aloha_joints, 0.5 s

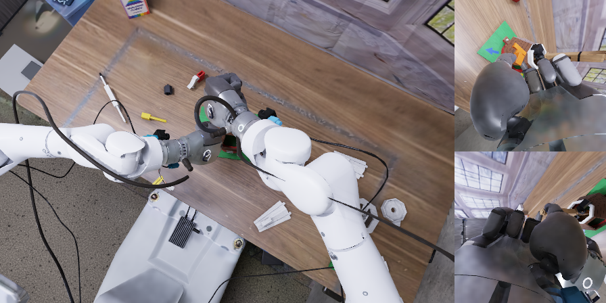R joints 14 -54 -59 -114 -70 48 10, 578 -10 326, 77 1 -64, -2 -100 -4, 12, tips -32 -156 233, -32 -175 235, -13 -152 139, 9 -147 136, 26 -157 126. L joints 18 46 53 -132 70 -26 -55, 483 28 180, 55 34 -76, 51 -86 -1, 13, tips -33 147 234, -33 169 234, -12 143 142, 9 141 144, 23 151 131. Camera 318 -134 956, 20 11 -97, 48 -88 0
[0.317, 0.808, 0.929, -2.297, 1.224, -0.449, -0.957, 0.14, -0.033, 0.147, 0.234, -0.033, 0.169, 0.234, -0.012, 0.143, 0.142, 0.009, 0.141, 0.144, 0.023, 0.151, 0.131, 0.236, -0.938, -1.026, -1.988, -1.220, 0.844, 0.179, 0.12, -0.032, -0.156, 0.233, -0.032, -0.175, 0.235, -0.013, -0.152, 0.139, 0.009, -0.147, 0.136, 0.026, -0.157, 0.126]

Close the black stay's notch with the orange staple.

[0.211, 0.683, 0.998, -2.187, 1.244, -0.552, -0.903, 0.00, -0.033, 0.147, 0.234, -0.033, 0.169, 0.234, -0.012, 0.144, 0.142, 0.009, 0.141, 0.144, 0.023, 0.151, 0.131, 0.236, -0.938, -1.026, -1.988, -1.220, 0.844, 0.179, 0.00, -0.032, -0.156, 0.234, -0.032, -0.174, 0.235, -0.013, -0.152, 0.139, 0.009, -0.147, 0.136, 0.026, -0.157, 0.126]
